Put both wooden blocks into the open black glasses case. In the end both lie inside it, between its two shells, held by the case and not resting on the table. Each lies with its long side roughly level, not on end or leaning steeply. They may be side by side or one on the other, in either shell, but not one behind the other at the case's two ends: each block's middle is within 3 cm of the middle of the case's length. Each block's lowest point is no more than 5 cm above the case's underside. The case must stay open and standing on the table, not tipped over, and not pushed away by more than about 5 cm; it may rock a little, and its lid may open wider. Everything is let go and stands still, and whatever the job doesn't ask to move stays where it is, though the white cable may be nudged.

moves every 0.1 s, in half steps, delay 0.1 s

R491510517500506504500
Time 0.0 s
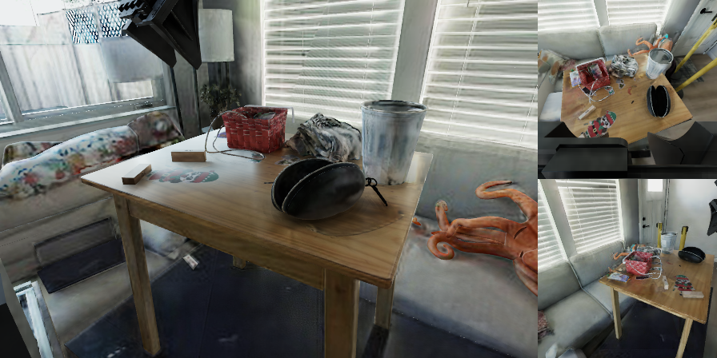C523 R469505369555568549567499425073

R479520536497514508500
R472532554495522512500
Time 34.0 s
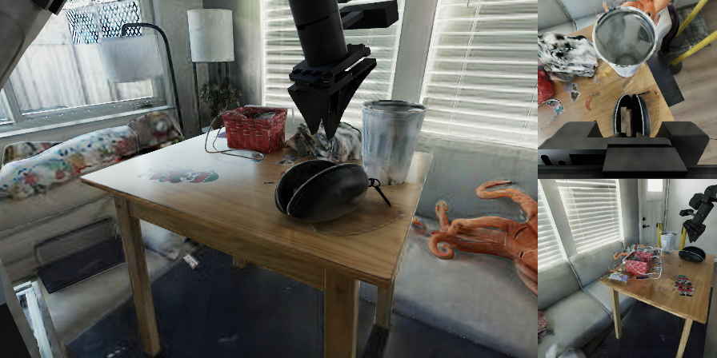C523 R519528364534590525558501419038

R481490490495500508530
R487498493498500506508
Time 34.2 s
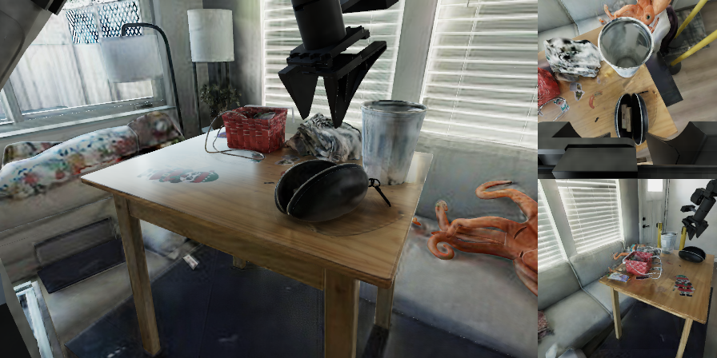C523 R518525364533591525558501419070

R496496498
R500494500
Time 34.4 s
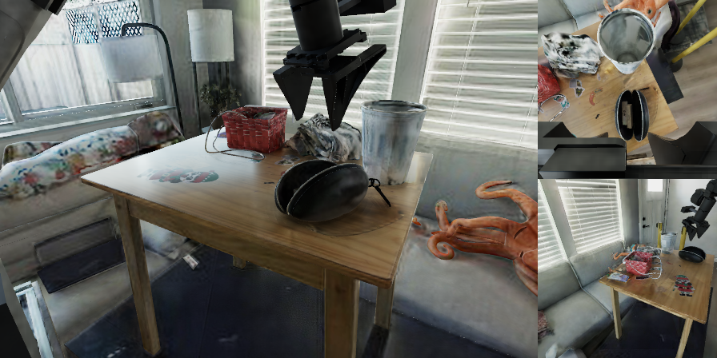C523 R517525363531592524558501419074

R502494502
R504494502
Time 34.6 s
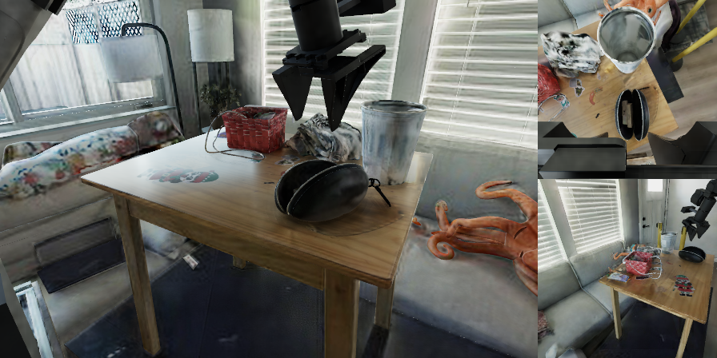C523 R516525363531592524558502419074

R506494502
R506494502
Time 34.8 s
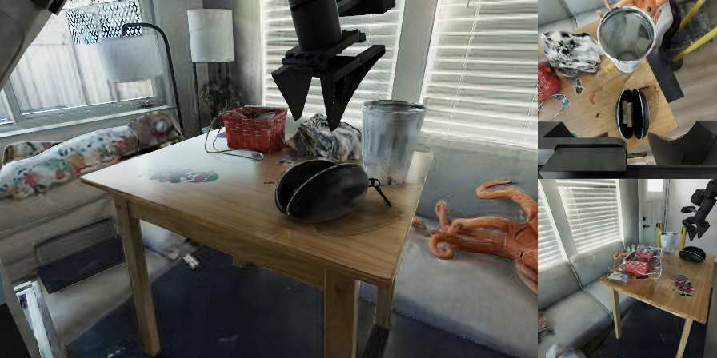C523 R516525363531592524558502419074

R504498502
hold
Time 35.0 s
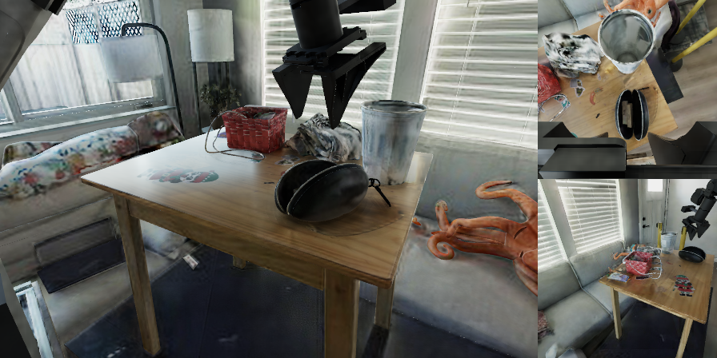C523 R517524363531592524558501419074

hold
hold
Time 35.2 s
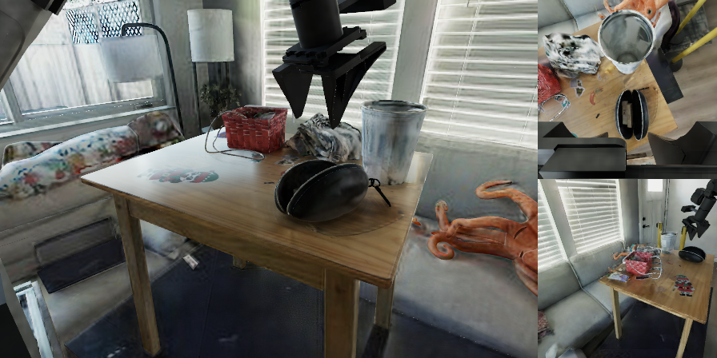C523 R517524363531592524558501419074

hold
hold
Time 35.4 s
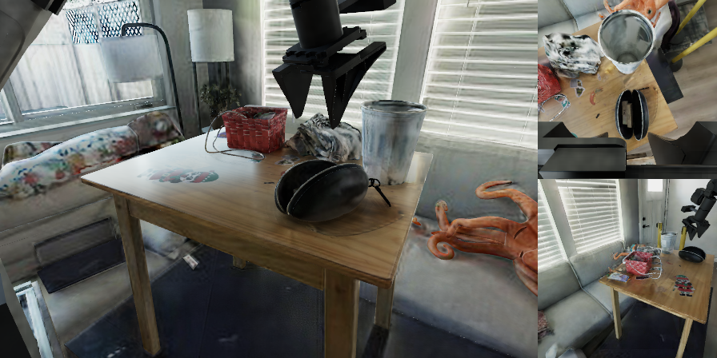C523 R517524363531592524558501419074

hold
hold
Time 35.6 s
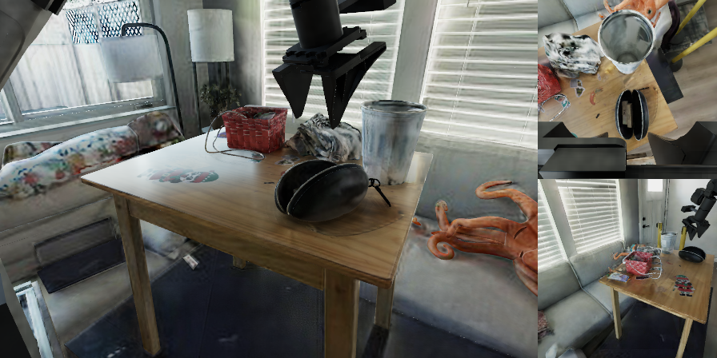C523 R517524363531592524558501419074

hold
hold
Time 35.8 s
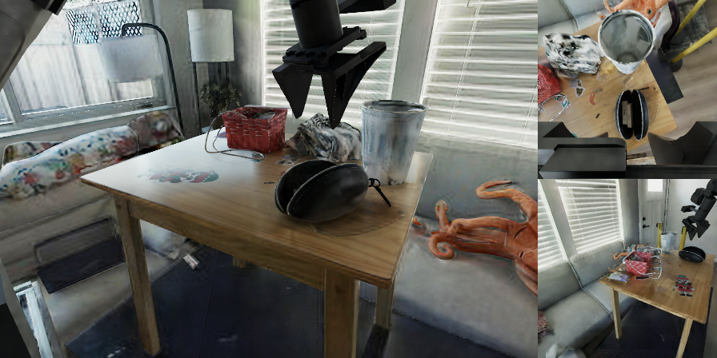C523 R517524363531592524558501419074

hold
hold
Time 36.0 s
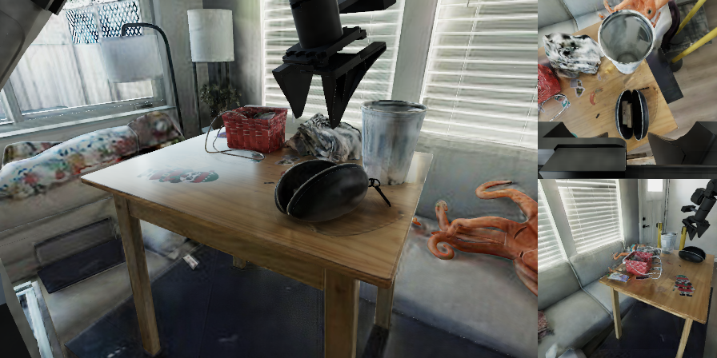C523 R517524363531592524558501419074

hold
hold
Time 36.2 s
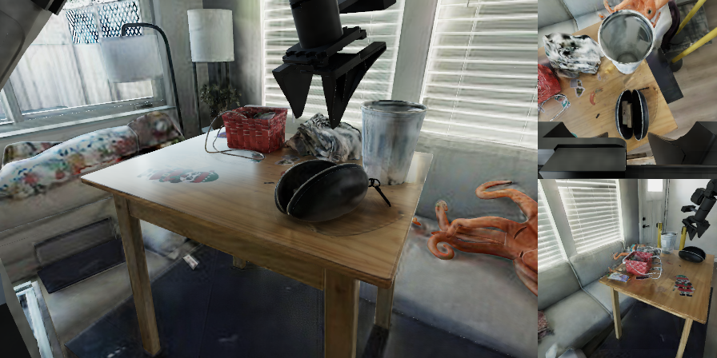C523 R517524363532592524558501419074

done
